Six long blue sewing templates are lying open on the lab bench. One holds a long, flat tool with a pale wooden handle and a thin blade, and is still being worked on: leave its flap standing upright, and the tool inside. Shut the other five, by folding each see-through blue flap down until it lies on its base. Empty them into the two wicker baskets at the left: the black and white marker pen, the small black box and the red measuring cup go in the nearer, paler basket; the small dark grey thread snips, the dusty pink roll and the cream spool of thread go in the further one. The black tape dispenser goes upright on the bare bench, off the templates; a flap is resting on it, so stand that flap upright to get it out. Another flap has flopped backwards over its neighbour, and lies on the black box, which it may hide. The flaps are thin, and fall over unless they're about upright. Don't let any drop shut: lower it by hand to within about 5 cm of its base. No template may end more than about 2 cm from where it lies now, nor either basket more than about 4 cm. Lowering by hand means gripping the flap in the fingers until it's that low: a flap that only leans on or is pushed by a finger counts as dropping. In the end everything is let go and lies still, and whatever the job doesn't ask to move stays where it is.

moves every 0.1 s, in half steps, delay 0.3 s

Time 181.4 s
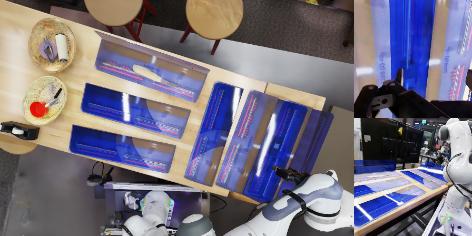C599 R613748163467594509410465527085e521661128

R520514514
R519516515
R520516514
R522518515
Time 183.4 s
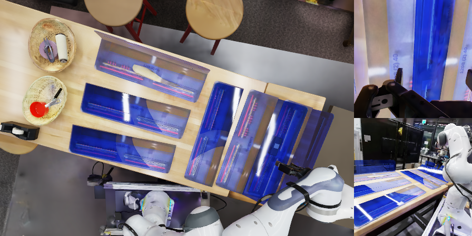C599 R618755165467594510410465527085e527668130

hold
hold
hold
hold
hold
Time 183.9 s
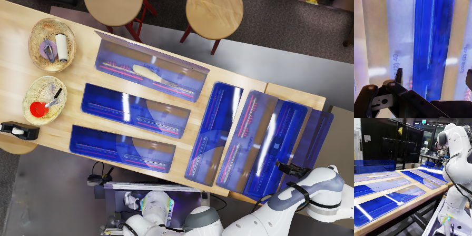C599 R618755165467594510410465527085e527668130

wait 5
R489502503
R481508505
R476518505
R475528504
R475532504
R476532502
R478526499
R480520498
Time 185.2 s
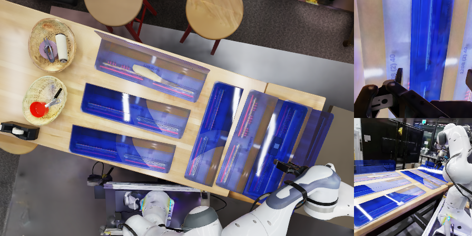C599 R616759166467594510410465527085e526668131

R485512498
R488506497
R487498499
R484494500
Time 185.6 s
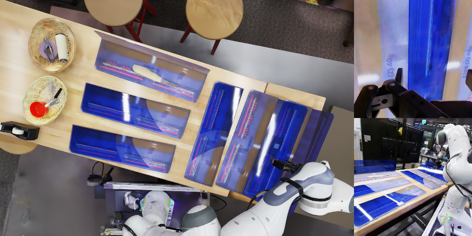C599 R614762166466594509411465528085e525667132

R481488501
R482486499
R479482500
R479478497
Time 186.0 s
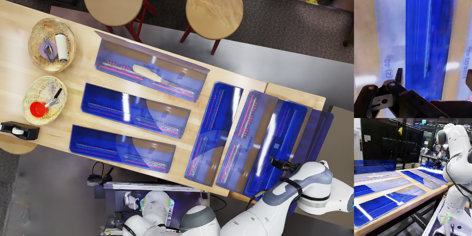C599 R613762167466594510411465528085e524666131

R475474499
R470470499
R466468499
R463468497
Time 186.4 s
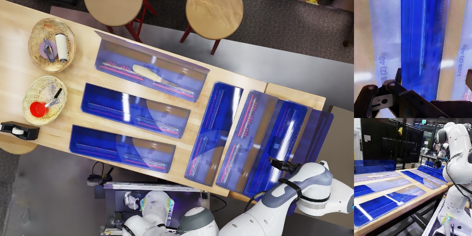C599 R612760168466594511411465527085e523664131

R459470495
R458472492
R467476490492498493486
R476476486491498488486
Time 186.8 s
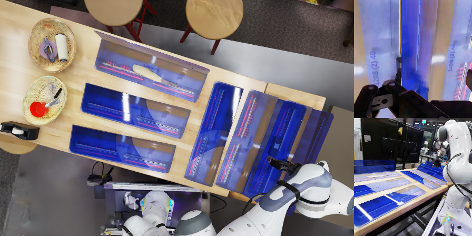C599 R608755170466593512411464527085e520661130

R481478485491498483475
R479478484490498481485
R479480484490498481472
R478480483490498481481
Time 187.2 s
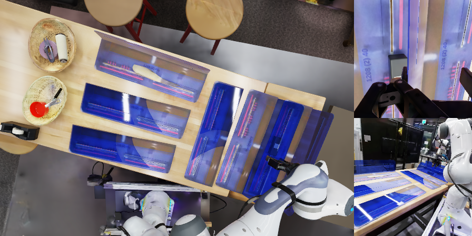C599 R606752171470595511409468528071e515657129

R477480484490500481474
R478482483490500481484
R478482483490500481472
R477482484490498481480
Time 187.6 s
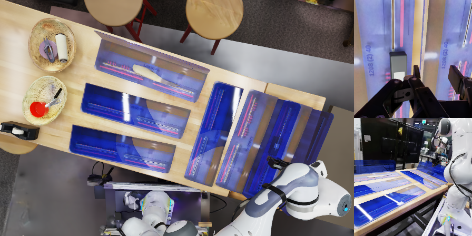C599 R604749172479598508407478528042e509652127

R483486481494498487487
R490488481496498491500
R496492479496498495500
R500496477496498495500
